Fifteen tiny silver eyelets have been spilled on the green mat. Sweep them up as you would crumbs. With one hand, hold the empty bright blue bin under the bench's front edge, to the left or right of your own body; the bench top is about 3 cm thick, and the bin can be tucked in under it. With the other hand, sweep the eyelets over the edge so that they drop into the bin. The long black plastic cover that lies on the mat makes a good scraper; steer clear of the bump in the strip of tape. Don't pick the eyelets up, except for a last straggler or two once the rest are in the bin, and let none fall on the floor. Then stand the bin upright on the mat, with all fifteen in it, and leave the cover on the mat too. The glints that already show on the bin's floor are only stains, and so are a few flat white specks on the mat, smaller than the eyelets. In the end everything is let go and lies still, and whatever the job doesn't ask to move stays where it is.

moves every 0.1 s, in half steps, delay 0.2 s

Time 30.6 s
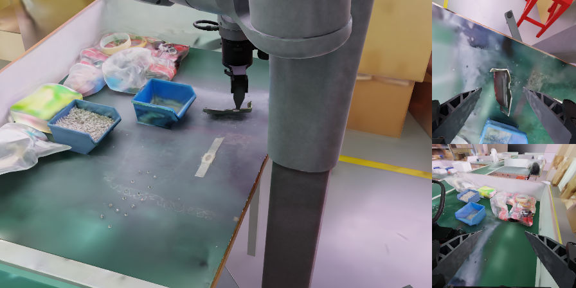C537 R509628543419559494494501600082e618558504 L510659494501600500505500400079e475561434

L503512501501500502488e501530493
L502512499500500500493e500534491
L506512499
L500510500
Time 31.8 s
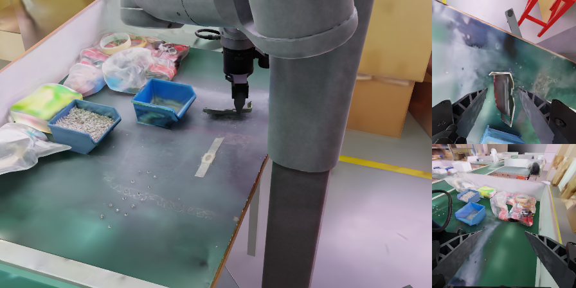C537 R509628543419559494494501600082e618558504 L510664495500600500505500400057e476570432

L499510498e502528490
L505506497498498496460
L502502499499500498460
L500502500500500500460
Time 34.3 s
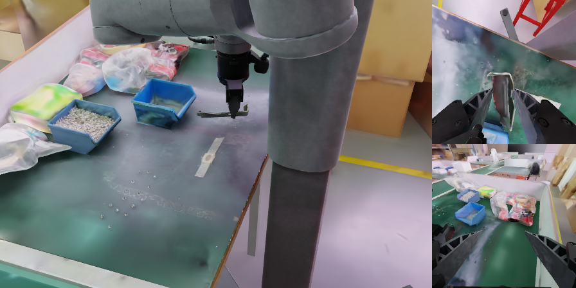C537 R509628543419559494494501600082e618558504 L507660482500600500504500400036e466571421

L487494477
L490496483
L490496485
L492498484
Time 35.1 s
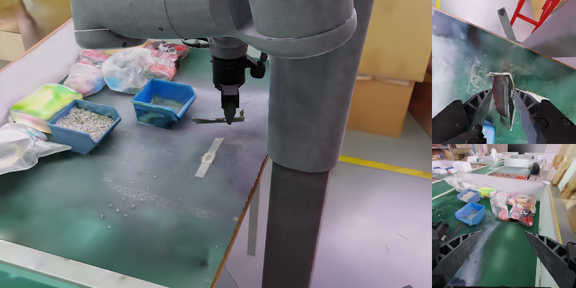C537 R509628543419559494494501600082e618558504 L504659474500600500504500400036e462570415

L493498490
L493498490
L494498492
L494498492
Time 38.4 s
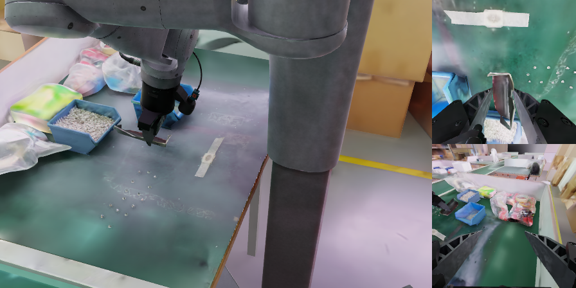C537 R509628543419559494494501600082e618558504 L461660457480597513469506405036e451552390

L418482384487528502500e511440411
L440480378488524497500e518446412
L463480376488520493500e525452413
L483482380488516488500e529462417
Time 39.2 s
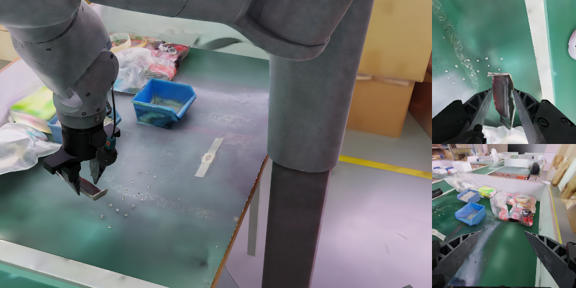C537 R509628543419559494494501600082e618558504 L441654412490599505436497423036e458533357

L517492452495504489500e519492466
L511494472e513496481
L506498490e506498493
hold
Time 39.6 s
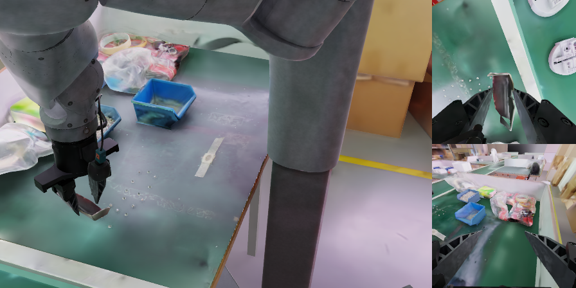C537 R509628543419559494494501600082e618558504 L444652399499600500433499426036e462530348

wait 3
R497502499e500502500
R487506495499504503500e497508504
R473514491497508504500e495516504
R460520481495510504500e491526509
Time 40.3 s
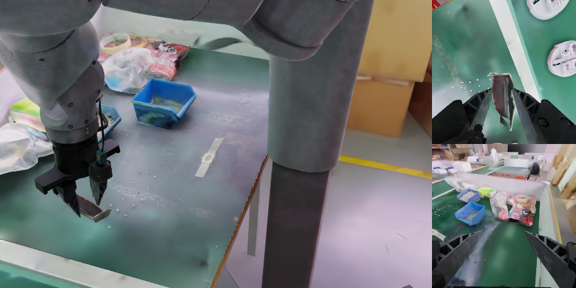C537 R509629543419559495495501600082e618559504 L445652399500600500433500426036e463530347

R449524478494512505500e488532512
R441526468492514506500e485538514
R437528461492514506500e481542516
R434528454494514505500e477544517
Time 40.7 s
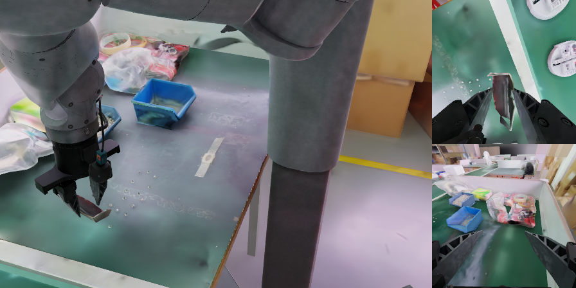C537 R501634540417556501505504600082e616564506 L445652399500600500433500426036e463530347

R434526450493514503500e475546521
R437524442491514500500e470546521
R441522437495512498500e468544522
R447518435496510497500e465542523
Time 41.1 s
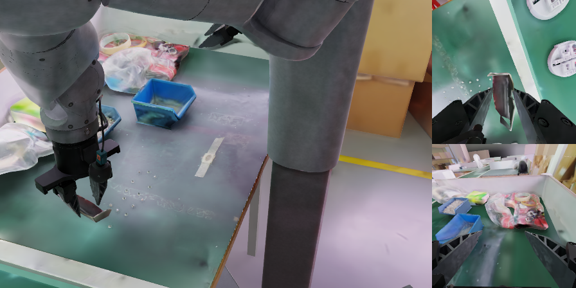C537 R490640532417556509517509598082e612573509 L445652399500600500433500426036e463530347

R456516435497510495500e465538523
R463510436499508494500e463534524
R471506439501506493500e464530522
R480504445503504492500e466526521
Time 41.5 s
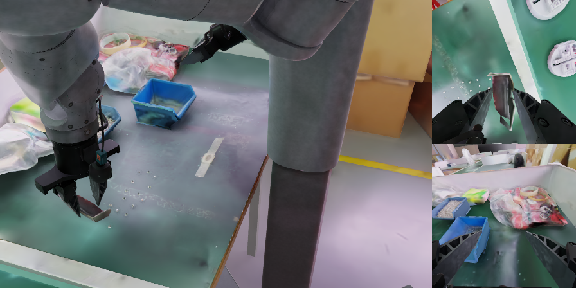C537 R481646521421560516527510596082e605581514 L445652399500600500433500426036e463530347

R488500451505502491500e467522520
R493498457505502491500e469518519
R496496464506502493500e473514517
R498496472506500495500e477510513
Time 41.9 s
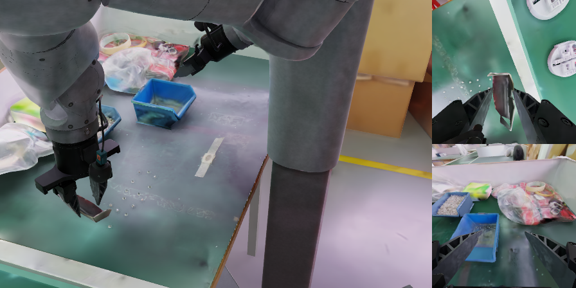C537 R479647511427565522532505595082e599585517 L445652399500600500433500426036e463530347

R499496480e485506510
R499496489501500497500e492504506
R500498496e495502503
R496496497
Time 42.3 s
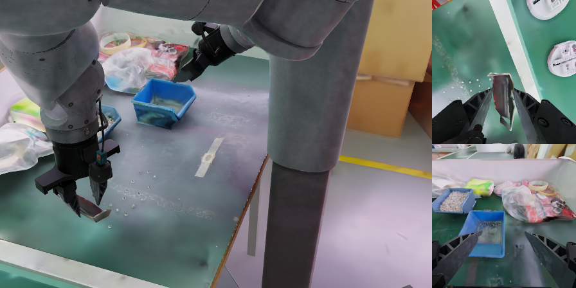C537 R479647506430567524533500594082e595587520 L445652399500600500433500426036e463530347

hold
hold
hold
hold
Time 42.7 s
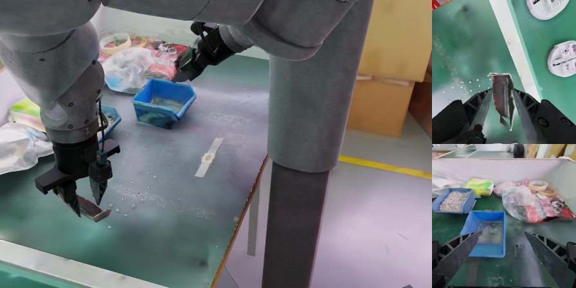C537 R479647506430567525533500594082e595588520 L445652399500600500433500426036e463530347

R498510501500500500489 L500512500
R495520503500500500489 L498522501
R491526504500500500483 L498528501499498498500
R491526504500500500489 L499528503
R492524506500500500484 L499528503500498500500
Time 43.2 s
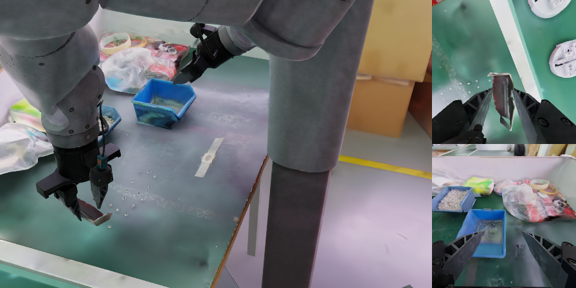C537 R478649506430567524533500594069e594589520 L445655398500600500433500426036e462532348

R492522506500502500488 L501526502
R493516503501502502494 L499516503
R495514503501500502488 L499516503500498500500
R496516502500500500489 L497518504
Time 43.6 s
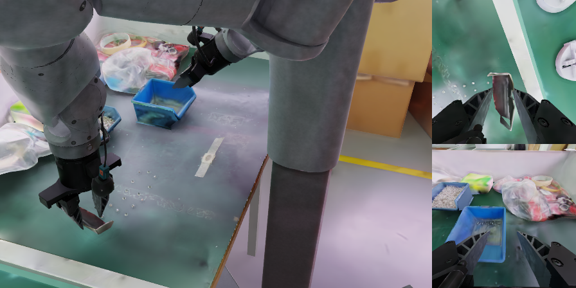C537 R476654507430567525533500594051e592591519 L445659399500600500434500425036e460535351

R495516504500500500494 L500518500
R496510502 L498510501
R497510504500502500489 L499510503
R496512502500502500489 L497512504
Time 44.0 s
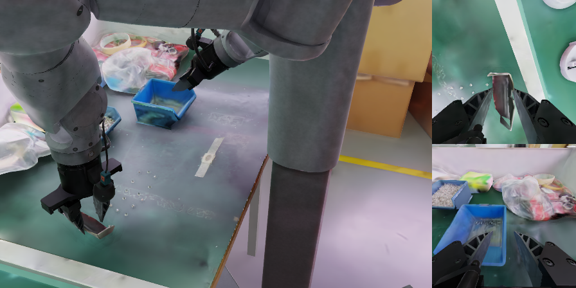C537 R476656507430567525533500594040e592593518 L445662399500600499434500425036e459536352

R495512503500500500494 L499514503500498500500
R495512503 L499512503
R497510504 L499510503
R498506501500502500471 L498506501
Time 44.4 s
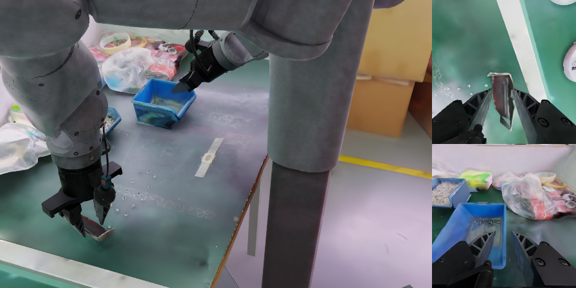C537 R475658507430567525533500594029e591594518 L445665399500600500435500424036e458538353

R500502500500500500471
R500500500500500500485
hold
hold
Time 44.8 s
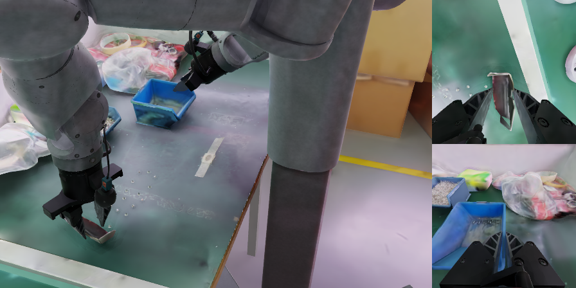C537 R474659507430567525533500594003e591595517 L445665399500600499435500424036e458538353

hold
R501498502
R501494502 L499502503
R500490500 L501504502
R498490501 L501504502500498500500
R498490501
R500490500 L501502502
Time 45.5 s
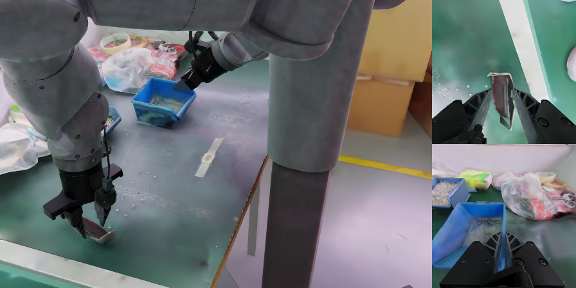C537 R475658508430567525534500594003e591594517 L445666399500600500435500424036e458539354

R499490498
R499490498
R499490498 L503502501
R499490498 L503502501
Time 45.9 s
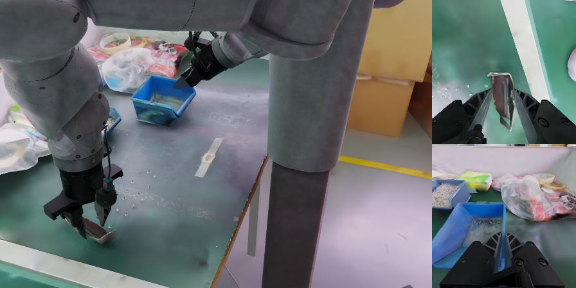C537 R475657508430567525534499594003e591594518 L445666400500600500436500424036e457539354

R500492500
R498494501
hold
hold
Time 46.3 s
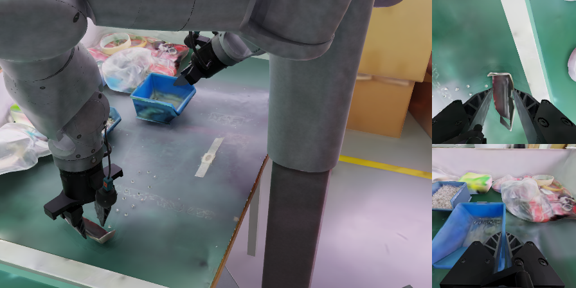C537 R475655508430567525534500594003e591593518 L445666400500600500436500423036e457539354

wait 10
R511500495
R523500491 L502502499
R531502490 L502504499
R533502491 L502504499
R533502491 L511502508500494500500
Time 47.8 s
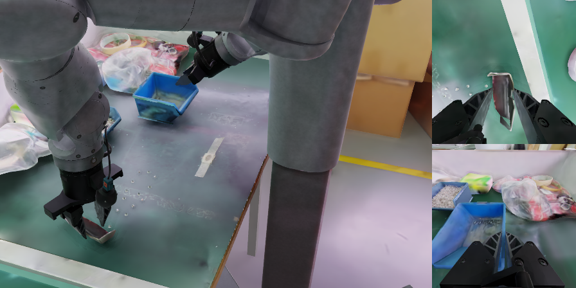C537 R478655506430567525534500594003e593591519 L445666400500600500436500423036e457539354

R532502489 L517502516500490500500
R531502490 L521502521502490499500
R531502490 L523502520501490497508
R531502492499498498499 L523502520501492497500
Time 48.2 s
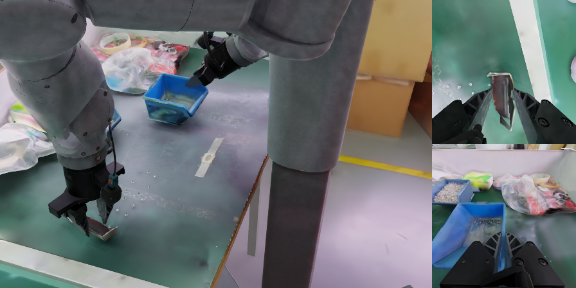C537 R483654505430567525534500594003e596587519 L446666402499600500440499420036e457540355

R533502491 L521502521500492500500
R532502489 L521500521500490500500
R532504489 L522500523501492497500
R531504490 L517500523499492498500
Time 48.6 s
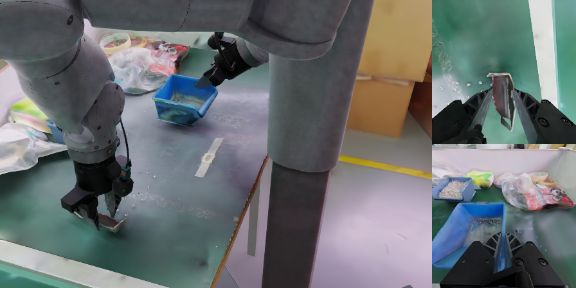C537 R488654503430567525533500594003e599582520 L449667406499600500446499416036e456541357

R531502490 L515502522500490500500
R532502489 L517502523500490500500
R532502489 L519500522499490498500
R532504489 L520500524501492497500
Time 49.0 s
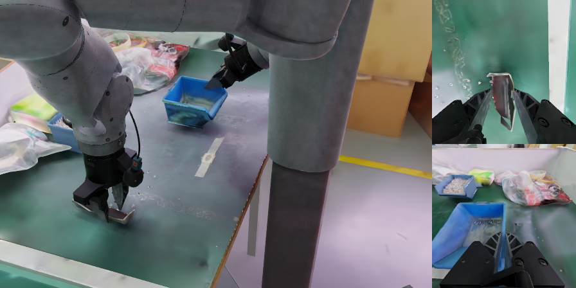C537 R494654501430567524533500594003e601578521 L452667410499600500453499412036e455542360

R531502490 L516500524502494499500
R532502489 L514500524500494500500
R531502490 L516500524499494498500
R532504489 L514500524
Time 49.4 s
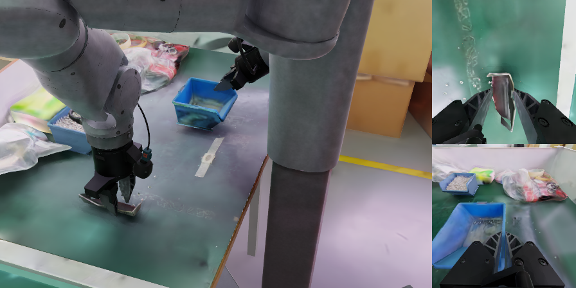C537 R499654499430567525533500594003e603574521 L455667415500600500459500409036e454543363

R532504489 L509500524
R532504487 L509502524
R532504487 L509502524500498500500
R532504487 L511500523
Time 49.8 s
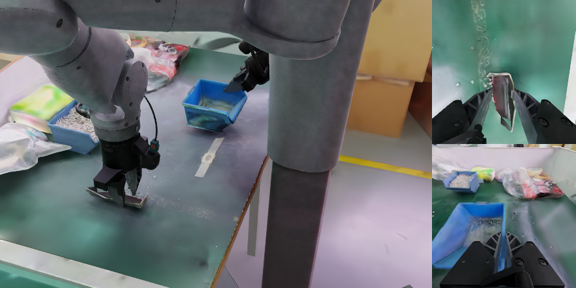C537 R505654498429566525533500594003e604570521 L457667419500600500461500408036e453545367

R533504486 L511500523
R533502486 L509500524
R533504486 L509500524
R532504487 L509500524
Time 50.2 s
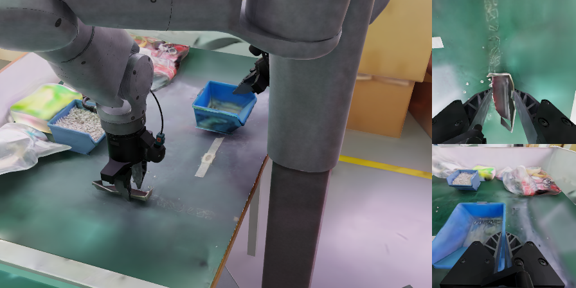C537 R510654496429566525533500594003e605567521 L459667424500600500462500408036e452546371

R534504488 L509500524
R535504490 L510500526500498500500
R534506488 L509500524
R534506488 L509500524
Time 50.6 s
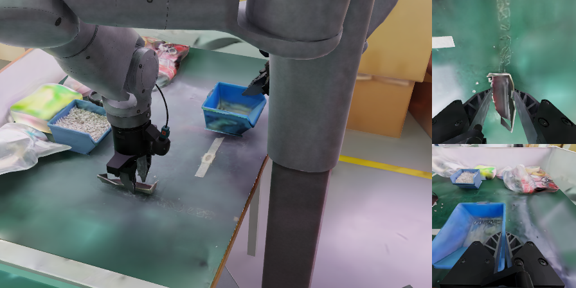C537 R515653493429566525533500594003e606564521 L461667429500600500462500407036e451547375

R534506488 L509500524500504500500
R535506490 L510500526
R535504490 L509502524
R534504488 L509502524500506500500
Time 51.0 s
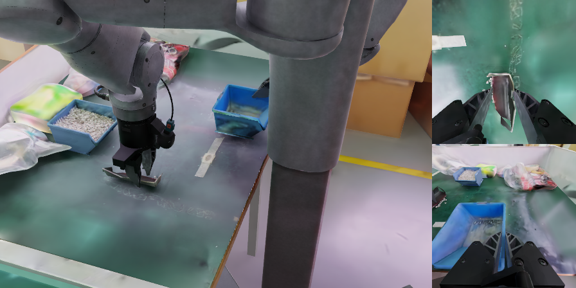C537 R521654491429566524533500595003e607561520 L462667434500600500462500408036e451548379

R536506487 L509500524500510500500
R535506490 L511500523500510500500
R535504490 L509500524500510500500
R534504488 L509500524500510500500
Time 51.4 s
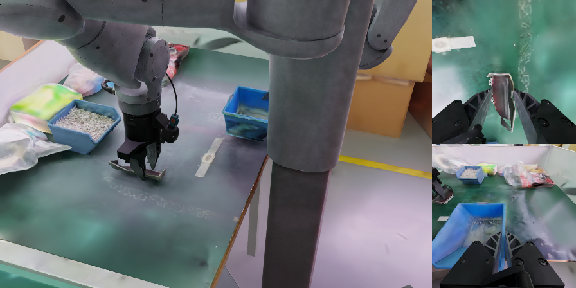C537 R526654489429566524533500595003e608559519 L464667439500600500458500409036e451549384

R534504488 L509500524500510500500
R534504488 L511500523500510500500
R534504488 L511500523500510500500
R535504490 L511500523500510500500
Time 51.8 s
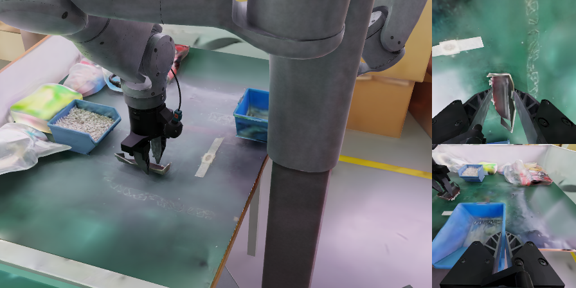C537 R532654487429566524533500595003e609557518 L466667444500600500452500412036e451550388

R535504490 L511500523500508500500
R534504488 L513500523500508500500
R534504488 L513500523500510500500
R534504488 L513500523500512500500
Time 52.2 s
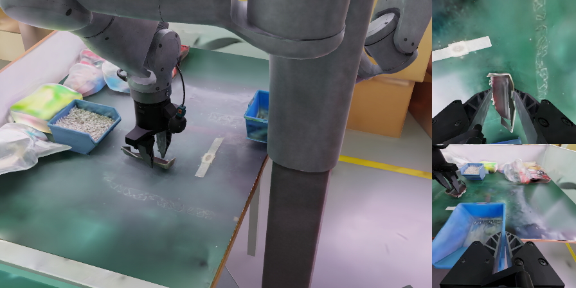C537 R538654485429566524533500595003e611555517 L468667448500600500447500415036e452550393

R534504488 L513502523500514500500
R535502490 L516502524499514498500
R535502490 L516500524499514498500
R534504488 L515500522500514500500
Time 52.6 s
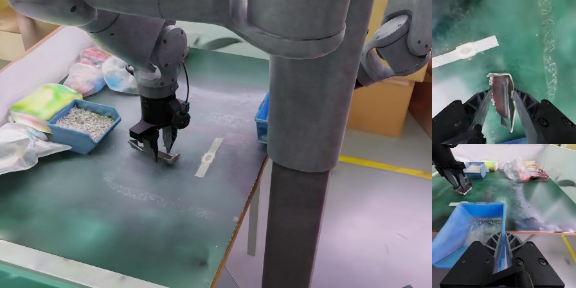C537 R543654483429566524533500595003e612554515 L470667453500600500440500420037e452551397

R534504488 L515500522500516500500
R534502488 L517500523500516500500
R534502488 L517500523502516499500
R531510490 L518500520502516499500
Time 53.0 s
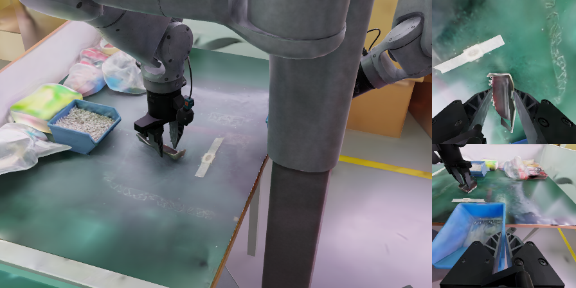C537 R549654481429566524533500595003e613553513 L473667457500600499432499427037e454551402

R529518491 L518500520500516500500
R526520490 L521500521500518500500
R523518491 L518500520500516500500
R514522493 L518500518499514498500
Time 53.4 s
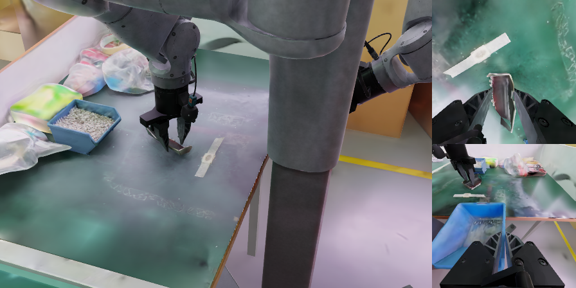C537 R554656480430567525533500594003e615553511 L476667461499600500424500435036e455552406

R506528495 L519500517499516498500
R504530498 L519500517500516500500
R504528498 L521500517500516500500
R504528498 L521500517500516500500
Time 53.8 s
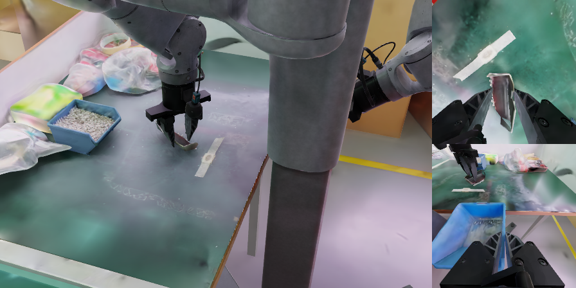C537 R556661479430567524533500594003e616556508 L480667465500600500417500444036e457552410

R504530498 L523502516500516500500
R501530497 L523502516500516500500
R501530497 L525500515499516498500
R501530497 L525500515499516498500
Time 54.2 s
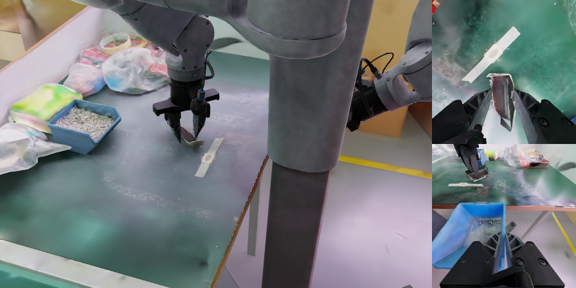C537 R557667479430567524533500594003e617560506 L484667468499600500411499454037e459552414

R502530499 L524500513500516500500
R502530499 L524500513500516500500
R501530497 L526500512500516500500
R501530497 L525500510500516500500
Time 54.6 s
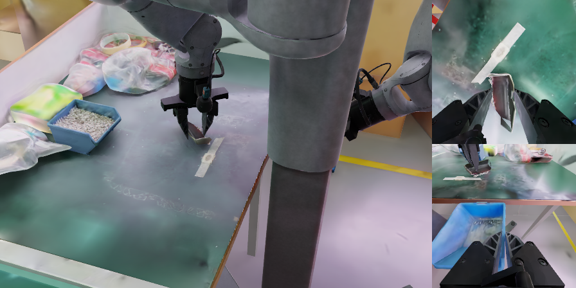C537 R557672479430567524533500594003e618564503 L488667471499600500407499464036e461553418

R499530498 L527500509499516498500e504518505
R499530498 L527500509499516498500e504522503
R499528498 L527502509501514497500
R492524502 L524500509500516500500
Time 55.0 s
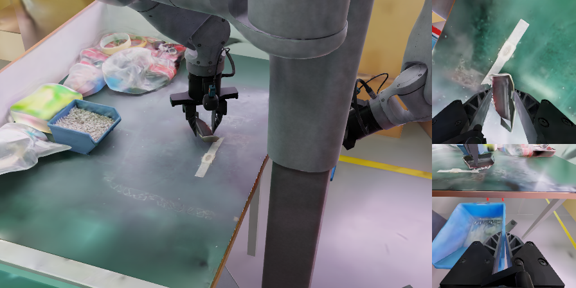C537 R556678479430567525533500594003e617569501 L493667473499600500403499475036e462554420

R482520504 L528500507500518500500
R478518504 L530500508500518500500e505518506
R480516505 L527500505499516498500e503522501
R480508505 L529502506501514497500
